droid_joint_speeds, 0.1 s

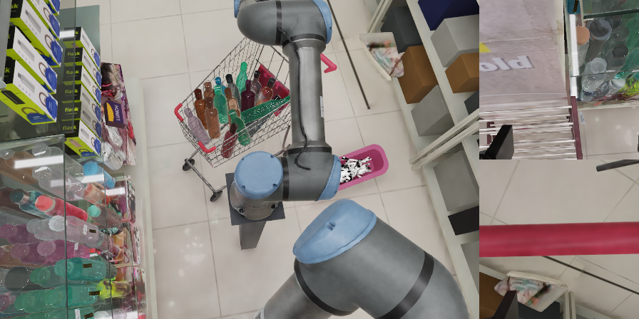R joints -186 -166 -53 -37 73 -132, -306 -1098 -189, -32 -20 -93, 54 -84 0, 87. L joints -46 -53 -110 -85 71 41, 371 303 436, 48 0 -88, -3 -100 -2, 88. Camera 78 -1 1015, -5 -35 -94, -99 13 0

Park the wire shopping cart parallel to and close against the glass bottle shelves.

[0.01, -0.16, 0.22, -0.06, 0.00, 0.01, 0.00, 0.00, 0.00, 0.00, 0.00, 0.00, 0.00, 0.00]
